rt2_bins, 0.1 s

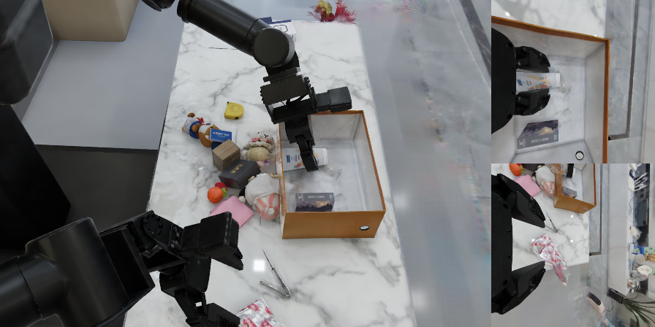R 368 -281 187, 62 0 -78, 0 -100 0, 82. L 516 136 31, 34 3 -94, 7 -100 0, 41. Camera 385 -550 911, -3 60 -80, 100 5 0

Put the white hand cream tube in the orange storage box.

0 128 128 128 128 128 128 0 128 128 127 128 129 128 90
